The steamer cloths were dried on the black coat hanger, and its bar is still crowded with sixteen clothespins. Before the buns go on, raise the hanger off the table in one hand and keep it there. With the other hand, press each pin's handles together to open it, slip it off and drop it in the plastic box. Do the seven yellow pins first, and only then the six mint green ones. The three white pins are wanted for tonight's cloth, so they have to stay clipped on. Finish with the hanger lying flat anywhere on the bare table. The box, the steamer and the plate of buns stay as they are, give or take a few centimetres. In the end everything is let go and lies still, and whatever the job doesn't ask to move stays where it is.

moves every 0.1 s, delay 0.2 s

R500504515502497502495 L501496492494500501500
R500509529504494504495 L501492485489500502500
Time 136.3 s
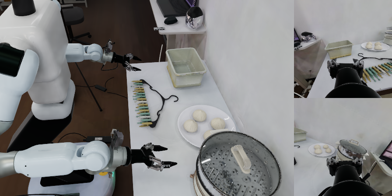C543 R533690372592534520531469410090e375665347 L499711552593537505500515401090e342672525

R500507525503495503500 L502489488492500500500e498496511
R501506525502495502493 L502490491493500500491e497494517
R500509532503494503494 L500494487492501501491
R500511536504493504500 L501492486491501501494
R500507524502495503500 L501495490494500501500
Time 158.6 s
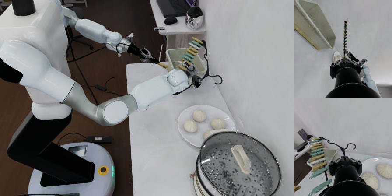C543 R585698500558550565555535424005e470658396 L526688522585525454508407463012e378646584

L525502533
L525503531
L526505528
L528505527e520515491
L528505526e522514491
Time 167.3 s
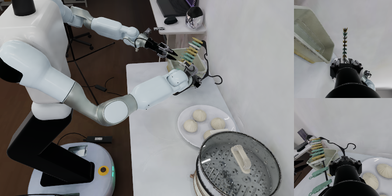C543 R585698500558550565555535424005e470658396 L550684530586525456508408463043e398648584

hold
hold
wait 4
L511503494
L521506489
L523507488
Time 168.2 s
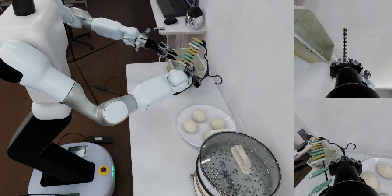C543 R585698500558550565555535424005e470658396 L551684530586525456508408463043e399649583

L521506492
L512504497500500500487
L505502500500500500487
L501502502500499500461
L500501501500500500468
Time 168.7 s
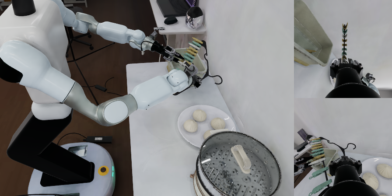C543 R585698500558550565555535424005e470658396 L559686525586525455508407463036e407654578

L499500501500500500481
L499500502500500500488
L488497508500499499488
L476493513500499499488
L470492516
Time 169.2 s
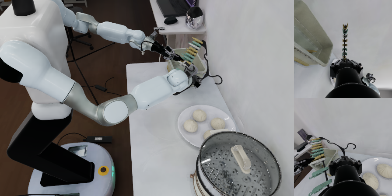C543 R585698500558550565555535424005e470658396 L558686525586525455508407463013e405653579

L469490516
L468490516
L480494510e481489507
L484497514e484490506
L480497522
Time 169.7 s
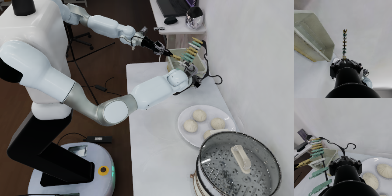C543 R585698500558550565555535424005e470658396 L544683533586525456508407463013e393644587

L479497527
L498505524
L515512524
L524515529
L516510521
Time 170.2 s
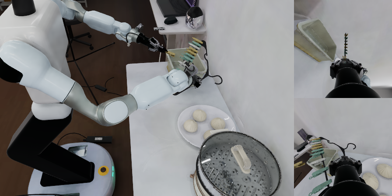C543 R585698500558550565555535424005e470658396 L539683543586525455507407463013e388638590

L519510515
L526513512
L532515515
L522509512
L522509509500499500514
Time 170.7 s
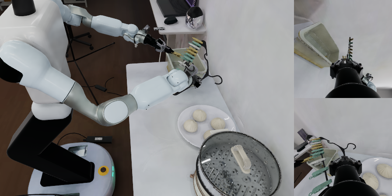C543 R585698500558550565555535424005e470658396 L550689550586525455507407463013e397646585

L528513507500500500510
L522510506500500500507
L510504506500499501540
L504501504500499500540
L502501501500500500529e503493504
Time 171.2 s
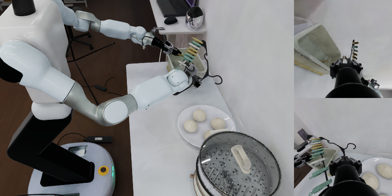C543 R585698500558550565555535424005e470658396 L560694553586525455507407463029e408652580

L501502501500500500510e503491505
L500501503
L500501503
L498483493500499500479
L495465483500499500479
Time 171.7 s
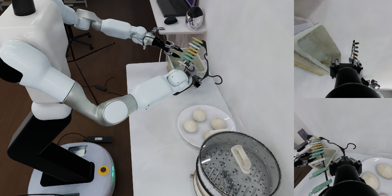C543 R585698500558550565555535424005e470658396 L561694553586525455507407463063e408650581

L494456475500501499485
L494460476
L497477486
L499491494
hold
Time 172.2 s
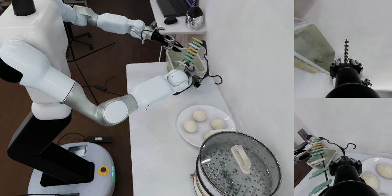C543 R585698500558550565555535424005e470658396 L559680546586525456508407463043e405646584

hold
L510503495
L521506489
L524506487
L521506490
L512504496500499500487
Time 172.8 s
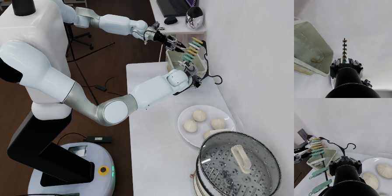C543 R585698500558550565555535424005e470658396 L564680542586525455508407463043e409648582

L504503498500500500487
L501501501500500500462
L500501500500500500468
L499500499500500500481
L499500500500500500489
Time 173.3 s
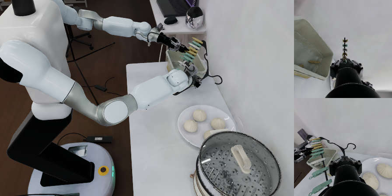C543 R585698500558550565555535424005e470658396 L568681541586525456508407463016e413650580

L487497506500500500489e489489511
L476493512500500500489e478483517
L476507518
L482520518
L485526520
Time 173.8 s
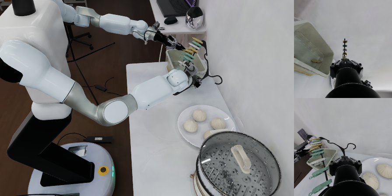C543 R585698500558550565555535424005e470658396 L563680544586524456507407463012e408647583

L496529520500499501514
L506532519500500501511
L507525513500500501507
L504512509500499500540
L502503503500500500540
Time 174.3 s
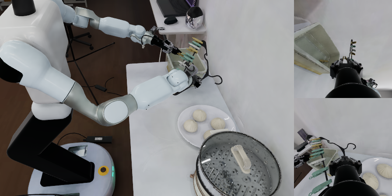C543 R585698500558550565555535424005e470658396 L560692552586525455507407463024e407648583

L501503501500500500529
L501501501500500500510
Le502494503
Le502493504
L501482497501500500479
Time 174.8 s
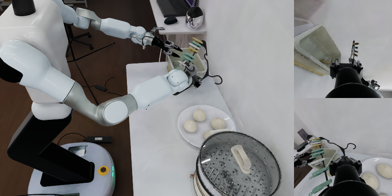C543 R585698500558550565555535424005e470658396 L561694554586524456507407463063e408648582

L503462493500500500479
L504451490500500499485
L504454489
L502473492
L501489496
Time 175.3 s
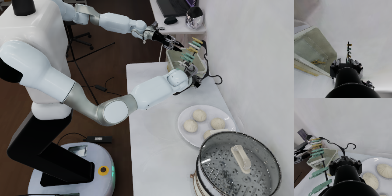C543 R585698500558550565555535424005e470658396 L561682552586526457509408463043e407644585

hold
hold
hold
hold
hold
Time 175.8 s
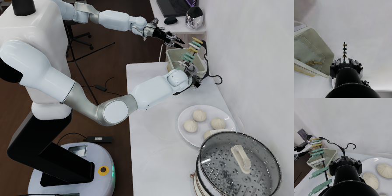C543 R585698500558550565555535424005e470658396 L562677550586525456508407463043e407642586

L511502495
L521505490
L523507487
L521507490
L512504496500500500487
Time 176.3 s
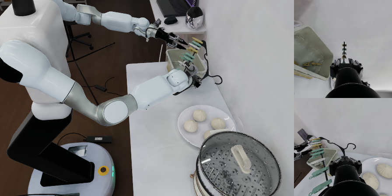C543 R585698500558550565555535424005e470658396 L567678548586525456508407463043e411644584

L504502499500500500487
L501502501500500500461
L500502500500500500468
L499501500500500500481
L499501500500500500489e500494504
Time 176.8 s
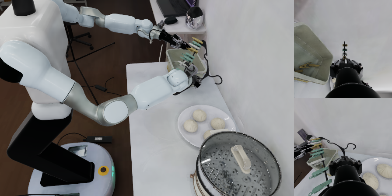C543 R585698500558550565555535424005e470658396 L571679546586525456508407463016e415646581

L487497506500500500489e489488511
L476493512500500500489
L476507516
L480521515
L483528516
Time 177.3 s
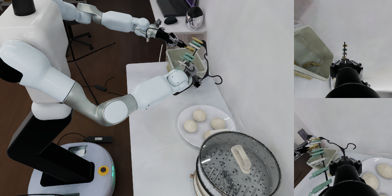C543 R585698500558550565555535424005e470658396 L565678549587524456507407463012e411643585

L491533513501500501514
L498537506500500501511
L500530501499500501508
L499517502500500501540
L500506503500499501540
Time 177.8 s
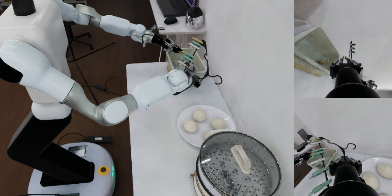C543 R585698500558550565555535424005e470658396 L561691554586524456507407463024e408644584

L500503501500500501528
L500502499500500500510
hold
hold
L503486509
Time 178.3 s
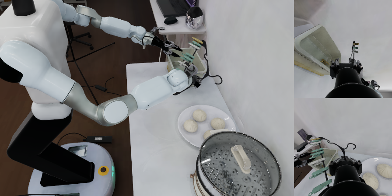C543 R585698500558550565555535424005e470658396 L561694555586525456508407463063e409645584

L506470518
L514452527501499499479
L519446528500500499479
L523455520500500499485
L526467517
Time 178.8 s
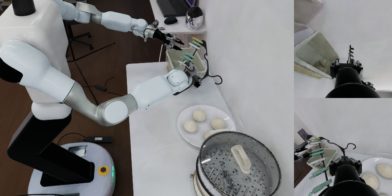C543 R585698500558550565555535424005e470658396 L564682561586526455508407463052e410641585

L516483505
L506493503e505494501
L501501502e501494503
L500501502
L500500502
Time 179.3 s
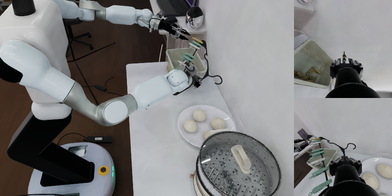C543 R585698500558550565555535424005e470658396 L571671565586525456508407463043e417638585

L500499502
hold
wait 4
L511503494
L521506489
L524507485
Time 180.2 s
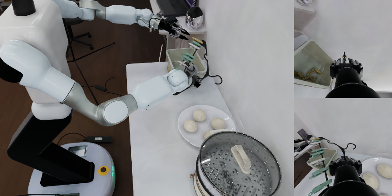C543 R585698500558550565555535424005e470658396 L572671566586525456508408463043e418638585

L521506489
L512504495500500500487
L504502498500500500487e505493501
L500501500500500500461e501490505
L499501500501500501468
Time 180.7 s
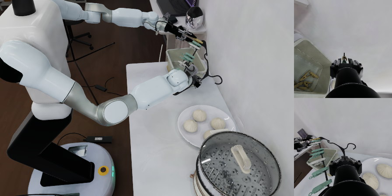C543 R585698500558550565555535424005e470658396 L581673561587524456508407463036e426640580

L499501500500500500481
L498499499500500500489
L487497505500500500489
L476492511500500500489
L474504518e478487515
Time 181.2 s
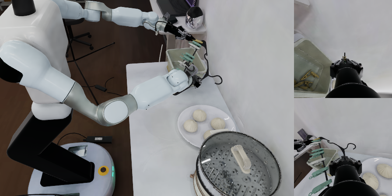C543 R585698500558550565555535424006e470658396 L579673561586525456508408463012e425637582

L477517516e485491510
L483522511
L489528508
L493533505
L493538503
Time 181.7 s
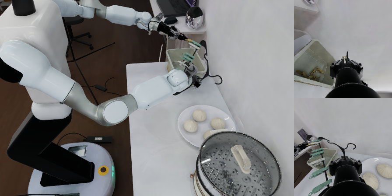C543 R585698500558550565555535424006e470658396 L569677568587524456507407463012e417635587

L495534502500500501514
L496533502500500500511
L497523502500499501540
L497512502500499501540
L500502502500500500530
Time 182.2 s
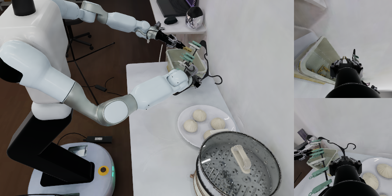C543 R585698500558550565555535424006e470658396 L567692569586525456507407463029e419639584

L500502502500500500512e503493502
Le503492503
L499502501
L490502491
L481502478
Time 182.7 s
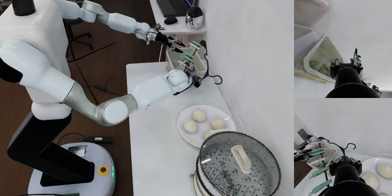C543 R585698500558550565555535424006e470658396 L567694568586525456508407463063e419639584

L482503475
L482502471499501500494
L479501472499500500494
L476503466
L484503476
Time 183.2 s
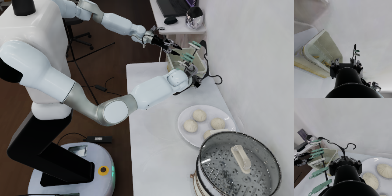C543 R585698500558550565555535424006e470658396 L559695560587525457508408463061e412637587

L484503476
L481503474
L477504466
L483504476
L483505476500501501493
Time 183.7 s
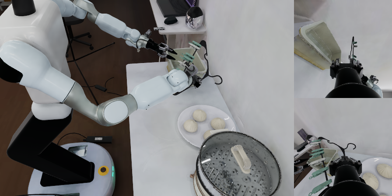C543 R585698500558550565555535424006e470658396 L551695547587524457507407463058e405635590

L481505474500500501493
L477507464499501501495
L484506476e492504500
L484506476e493505499
L484504472
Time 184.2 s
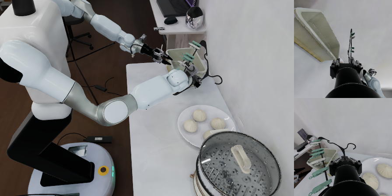C543 R585698500558550565555535424006e470658396 L543697535587524457507408463052e402634590

L480505463
L485505474
L486506474499501502493
L485506470500500501493
L481507461499501501495
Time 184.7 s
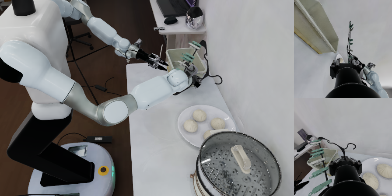C543 R585698500558550565555535424006e470658396 L537698523587524457507408462051e399637590

L486507473
L489506474e499512494
L490507471e499516492
L489506467
L491505474
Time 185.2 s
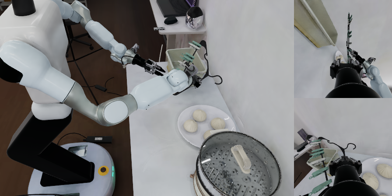C543 R585698500558550565555535424006e470658396 L532700509587525457508408462046e399641588

L494504485
L494495479
L496484472
L496485475
L496495489
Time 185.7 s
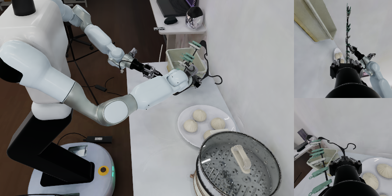C543 R585698500558550565555535424006e470658396 L530699499587526457508408462046e400646585

L497503498
L497503498
L497503498
L497503498
L498502499
hold
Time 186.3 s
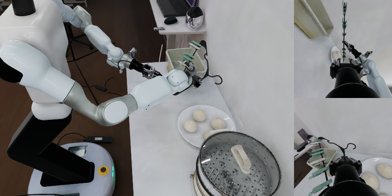C543 R585698500558550565555535424005e470658396 L529696494586525456508408463046e401647584

hold
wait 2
L511504496500500500494
L522507491500500500494
L525508490
L522508492
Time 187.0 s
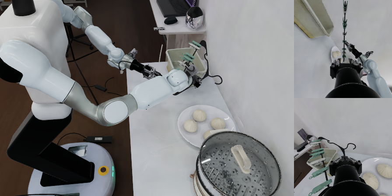C543 R585698500558550565555535424005e470658396 L531697493586525456508407463043e403648583

L513506496500500500490
L505503499500500500490
L501502500501500500463
L500502499500500500467
L499501499500500500480
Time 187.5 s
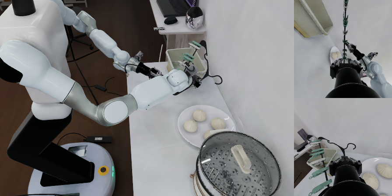C543 R585698500558550565555535424005e470658396 L538699491586525456508407463027e408652579

L498501501500500500489
L487498507500500500489
L476494512500500500489
L470491514
L468489514
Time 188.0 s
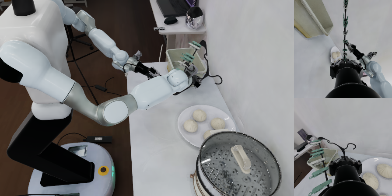C543 R585698500558550565555535424006e470658396 L535699492586525456508407463012e406650581

L467489514e472480515
L479493508e481489508
L483493513
L481490522
L479491526
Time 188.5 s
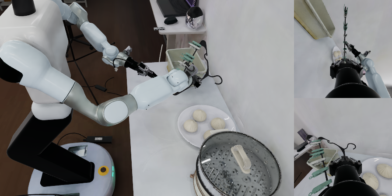C543 R585698500558550565555535424006e470658396 L521695499586525456508407463012e395641588

L495494525
L511497528
L520498534
L515498525
L516498523
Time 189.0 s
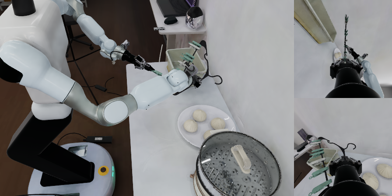C543 R585698500558550565555535424006e470658396 L518693512586525455508407464012e390631593

L519498525
L525498534
L517498524
L518498523e500506498
L521499524e502509497
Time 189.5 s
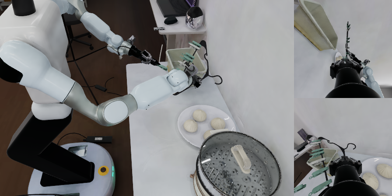C543 R585698500558550565555535424006e470658396 L527693524586525456508407463012e391630593

L525500533
L517499522
L519499520
L524500521
L530499529
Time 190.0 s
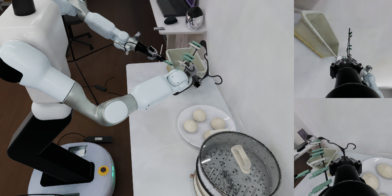C543 R585698500558550565555535424006e470658396 L536693535586525456508407463012e393633592

L521498521
L521499519
L526501518
L532501524
L522500518
